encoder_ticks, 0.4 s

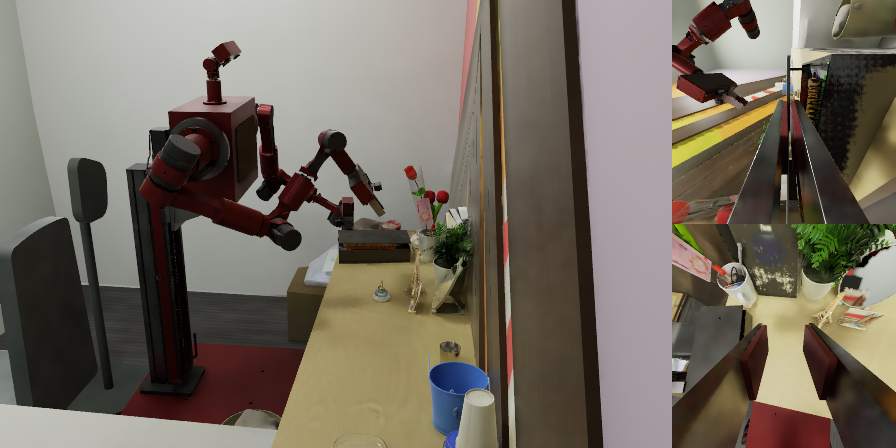R joints 146 -122 -108 -79 -15 106 20, 506 44 245, 56 14 -81, 14 -99 -8, 29. L joints -85 -59 111 -80 51 -71 26, 388 296 78, 14 -99 0, -1 0 -100, 2. Camera 564 -1837 882, -10 93 -34, 99 10 0
3709,661,824,1151,1882,3254,2277,29,1086,1382,3314,1139,2629,1242,2342,2

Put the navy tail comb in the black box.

3709,661,824,1151,1882,3254,2277,28,1078,1379,3319,1158,2628,1231,2349,0
